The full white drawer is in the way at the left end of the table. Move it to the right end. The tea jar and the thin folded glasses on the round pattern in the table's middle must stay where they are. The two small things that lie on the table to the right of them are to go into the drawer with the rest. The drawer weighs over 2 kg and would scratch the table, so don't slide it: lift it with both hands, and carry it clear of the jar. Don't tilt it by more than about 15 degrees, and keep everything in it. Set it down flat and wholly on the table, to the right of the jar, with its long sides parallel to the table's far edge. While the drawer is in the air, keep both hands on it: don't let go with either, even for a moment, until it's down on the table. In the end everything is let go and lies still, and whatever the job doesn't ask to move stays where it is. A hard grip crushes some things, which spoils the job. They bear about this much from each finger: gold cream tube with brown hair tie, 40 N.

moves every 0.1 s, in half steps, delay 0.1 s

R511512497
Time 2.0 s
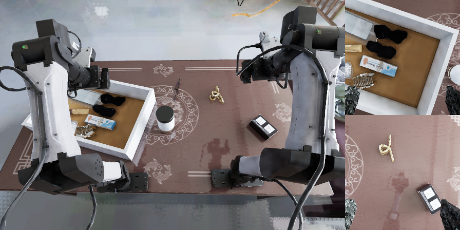C560 R568614350498589546600499506094 L431615347498590544600500505094

R522526494500496500500
R547558486500482500500
R565574481504466499500
R576590479506448500500
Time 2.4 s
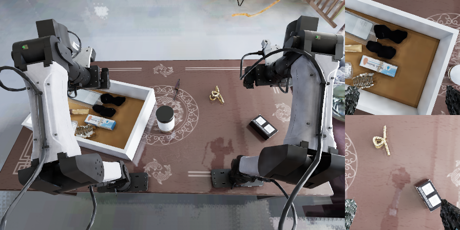C560 R576625347497592539600502505094 L431615347498590544600500505094

R572598487511434499500
R566608493513424497500
R561622498511420497500
R551620504511424497500
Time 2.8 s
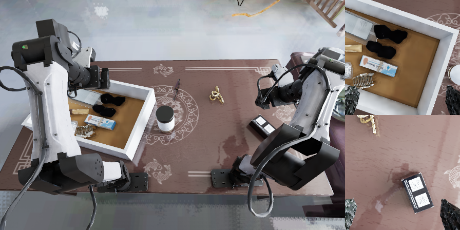C560 R590644341485593535596505529094 L431615347498590544600500505094

R544612506513430497500
R529582508516446496500
R518558509515462498500
R505526512513476497500
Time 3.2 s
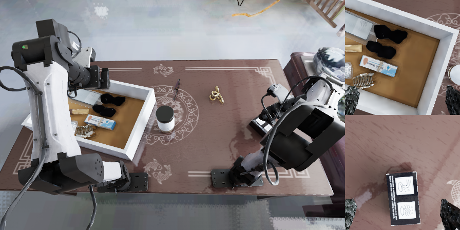C560 R597661340478592531586503552094 L431615347498590544600500505094

R497510510510484501500
R492504506507490504500
R487502503504492507500
R485504500504494509500
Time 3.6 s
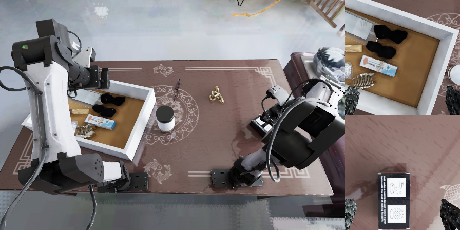C560 R598661342480592533583498556094 L431615347498590544600500505094

R485504500502496509500
R488504499502498509500
R490502497500498506500
R493502496
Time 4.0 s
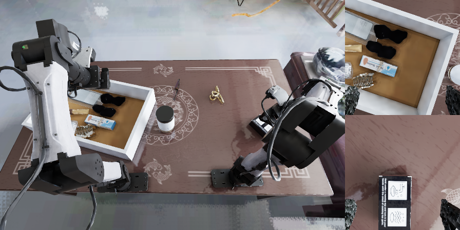C560 R597662342477591535582499557094 L431615347498590544600500505094

R493500496
R495500495
R495500495
R495500495
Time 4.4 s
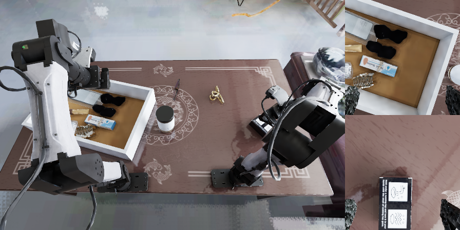C560 R597662342476591535582499558094 L431615347498590544600500505094

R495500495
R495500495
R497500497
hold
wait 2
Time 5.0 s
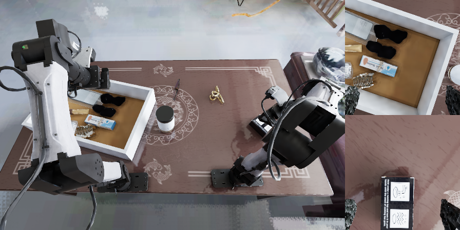C560 R597662342475591534582501558094 L431615347498590544600500505094

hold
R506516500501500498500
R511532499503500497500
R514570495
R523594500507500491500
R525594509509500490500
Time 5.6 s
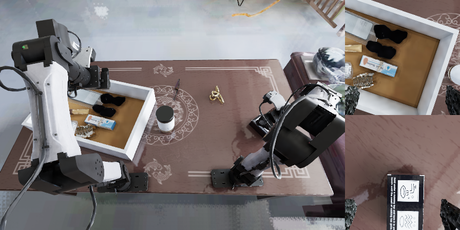C560 R594671338471591530582507557094 L431615347498590544600500505094

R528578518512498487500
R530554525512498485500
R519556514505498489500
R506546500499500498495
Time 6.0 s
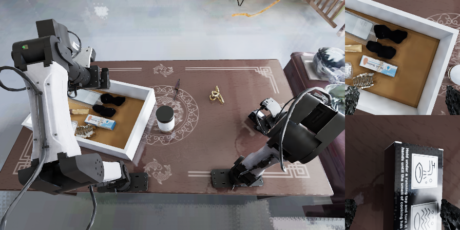C560 R598680340476590536582499557094 L431615347498590544600500505094

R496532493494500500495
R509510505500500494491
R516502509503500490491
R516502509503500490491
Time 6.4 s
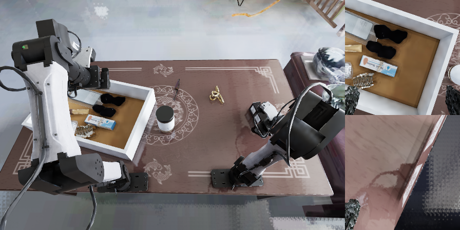C560 R595684338472590533582505557083 L431615347498590544600500505094

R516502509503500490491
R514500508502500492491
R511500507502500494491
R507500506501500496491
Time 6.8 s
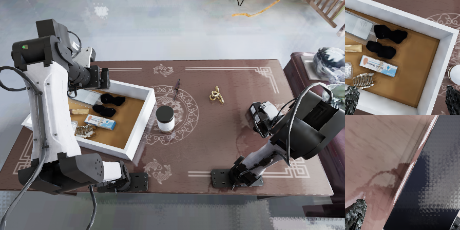C560 R597684339474591534582502557069 L431615347498590544600500505094

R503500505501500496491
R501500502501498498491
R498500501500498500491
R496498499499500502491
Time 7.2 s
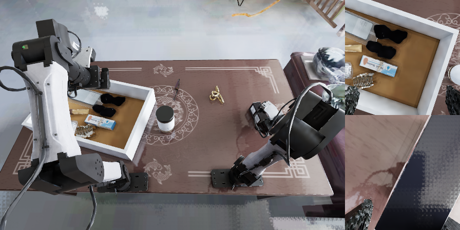C560 R598684339476591534582500557056 L431615347498590544600500505094

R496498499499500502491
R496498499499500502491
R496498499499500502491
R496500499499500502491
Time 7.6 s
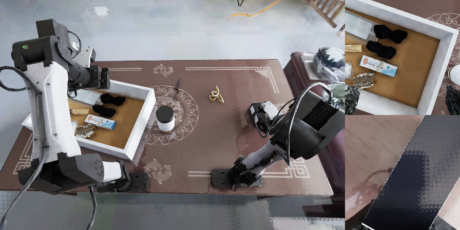C560 R598684339476591534582500557042 L431615347498590544600500505094

R498500499499500502491
R498500499499500502491
R498498499499500502491
R498500499499500502491
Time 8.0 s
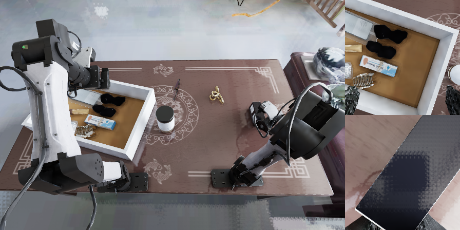C560 R598684339476591534582500557032 L431615347498590544600500505094

R498500499499500502491
R498498499499500502491
R498500499499500502491
R498498499500500500491
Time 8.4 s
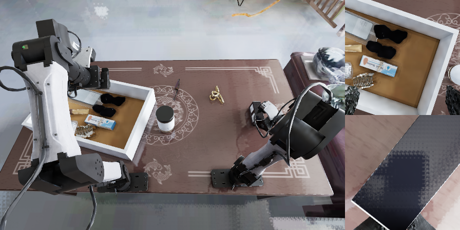C560 R598684339476591534582500557018 L431615347498590544600500505094

R498498499500500500492
R498500499500500500494
R498500499500500500495
R498500499502500501495
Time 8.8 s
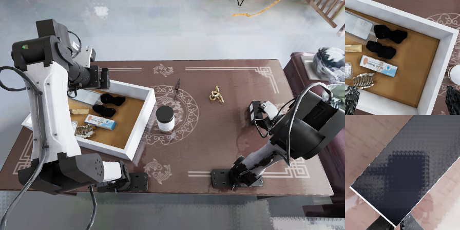C560 R598684339476591534582501557004 L431615347498590544600500505094

hold
hold
hold
hold
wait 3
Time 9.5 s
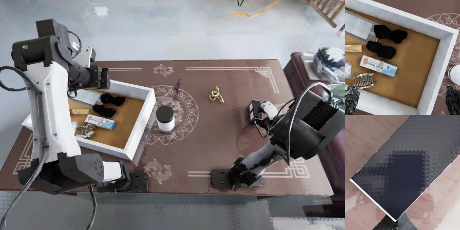C560 R597684339475591534582501557000 L431615347498590544600500505094

hold
R504498501
R504498501
R504498501
R504498501
R504498501
R503498503
R501498502
hold
R504498501
R504498501
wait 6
R505490497500500500520
R508482492500500500520
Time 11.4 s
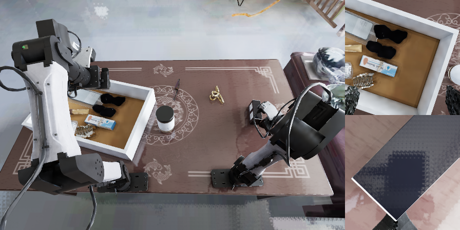C560 R597684339475591534582501557008 L431615347498590544600500505094

R512462487500498500540
R514446479498498501540
R509414482498502501540
R500394484497506503540
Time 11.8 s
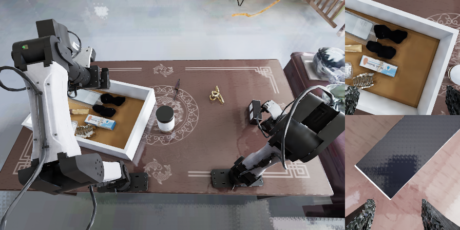C560 R601677338478590536583497556067 L431615347498590544600500505094

R486396498494530507528
R478406513493556511511
R470440535489578516500
R471464560489590516500
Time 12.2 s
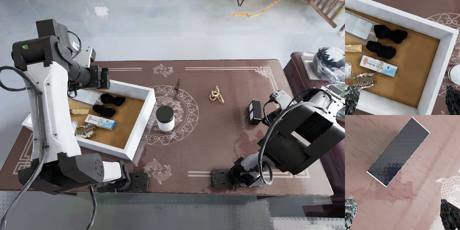C560 R599661341485589543591495542094 L431615347498590544600500505094

R481488576491600512500
R499496585493606504500
R517498575497590497500
R527498561499572496500
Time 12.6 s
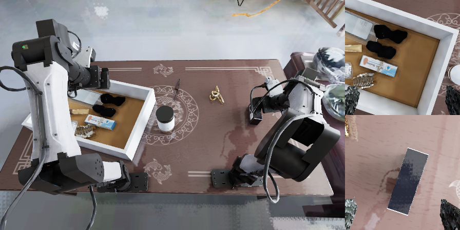C560 R590660352494591540600504506094 L431615347498590544600500505094

R536500541502550494500
R537498531502534492500
R532496526503520490500
R527494524503514490500
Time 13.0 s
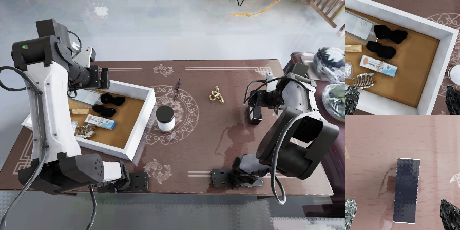C560 R592661354501592540599504489094 L431615347498590544600500505094

R525494523503510490500
R522494525503508490500
R521496520502506492500
R515496514504504495500
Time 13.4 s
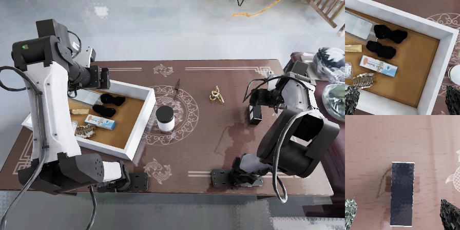C560 R594660356504592540599502485094 L431615347498590544600500505094

R509498507
hold
hold
hold
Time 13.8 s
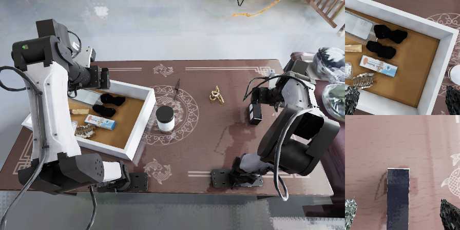C560 R595660357506591541599501484094 L431615347498590544600500505094

hold
R501516504
R504530509502498499500
R502568509
R497602503
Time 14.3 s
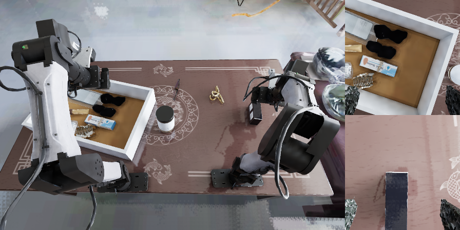C560 R596662359507590543599500484094 L431615347498590544600500505094

R493612494
R495596496
R496564499502498499500
R496548499
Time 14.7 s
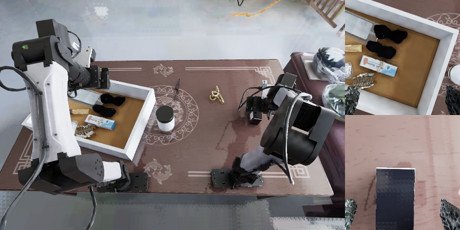C560 R595678357506591540599501485094 L431615347498590544600500505094

R496532499500498500495
R493524494498498501495
R492518492498498501491
R490514491498498501491
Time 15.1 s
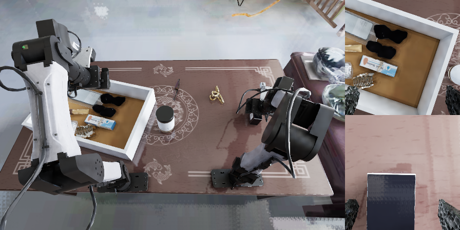C560 R596680358507591542599500485087 L431615347498590544600500505094

R491514489497498503491
R489516487495498503491
R489516487495498503491
R492512490497498503491
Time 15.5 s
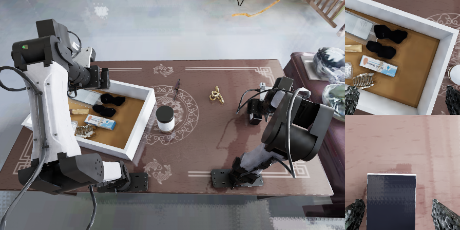C560 R595681358506591541599500485072 L431615347498590544600500505094

R495506495498498501491
R496502499500498500491
R498502499500500500491
R498502499500500500491
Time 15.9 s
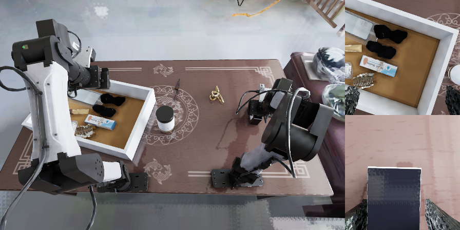C560 R595682357506591540599500485059 L431615347498590544600500505094

R499500502500500500491
R499500502500500500491
R499498502500500500491
R499498502500500500491
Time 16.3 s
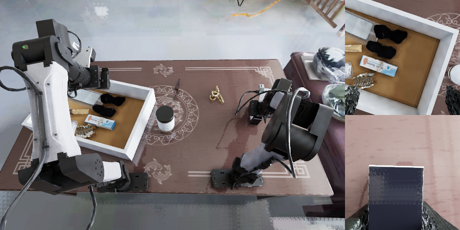C560 R594682357506591540599500485045 L431615347498590544600500505094

R502498501500500500491
R502498501500500500491
R502498501500500500491
R502498501500500500491
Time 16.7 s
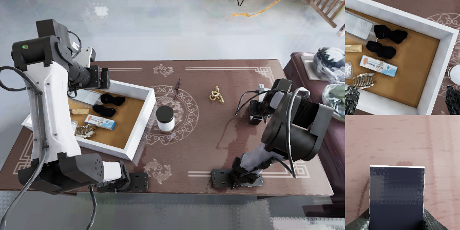C560 R594682357506591540599500485035 L431615347498590544600500505094

R502498501500500500491
R502498501500500500495
R502498501500500500495
R502498501500500500495
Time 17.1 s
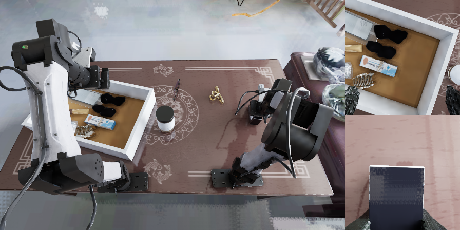C560 R594682357506591540599501485034 L431615347498590544600500505094

R502498501500500500506
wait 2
R496480501 L482502503
R488460499 L464506509
R457426492 L422512520503506503500
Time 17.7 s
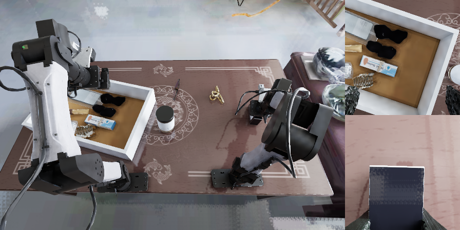C560 R594682357505592540599501485034 L429615346497590543600501506094

R425394486502498501500 L390516532509514505500
R390380476502490499500 L365518546514522508500
R373386465500486500500 L358514554520532510500
R361410454493480502500 L355512560525538513494
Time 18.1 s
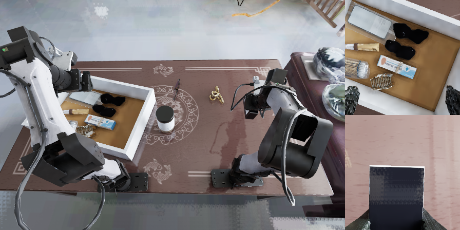C560 R579665358502589545600500496034 L407621349496591542600501506094

R358426444489476501500 L352506563531540517494
R360434443489474501500 L353510561531542517495
R362434445492472500500 L353514561531540517500
R365432448494472498500 L354528557531540517500
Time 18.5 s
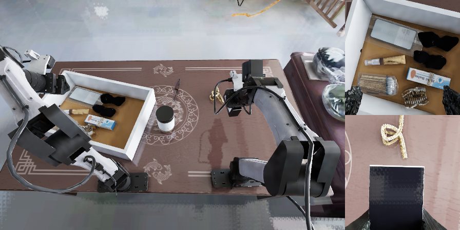C560 R552654353491590542598501518034 L381627355498587550600506494087

R368430451497472497500 L357538552531538517500
R370434452499474498500 L364552548529536516495
R372440454497474497500 L367560546530536519495
R370452458495474495500 L386570539527532516495
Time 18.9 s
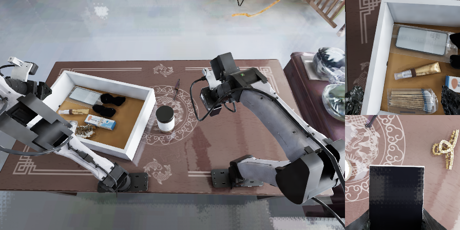C560 R526642347480590539591502542034 L358639360500582558598512483083

R371460463495474495500 L400574533525528513500
R371464464497474495500 L429556526522522510500
R368466466499474496500 L450538524518518509500
R364470467499472496500 L474510520517512507500
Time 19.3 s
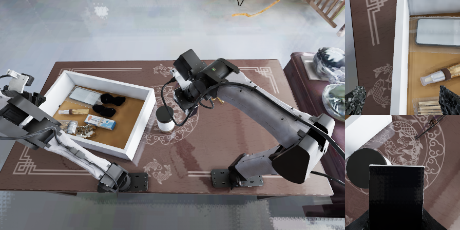C560 R500636341473591532579502561034 L345653362502579562595517475080

R361476468501470496500 L485492517515510506500
R363482469501470496500 L492488514512508503500
R361488468502468494500 L495492511510506501500
R360492468502466494500 L495492509509504498500
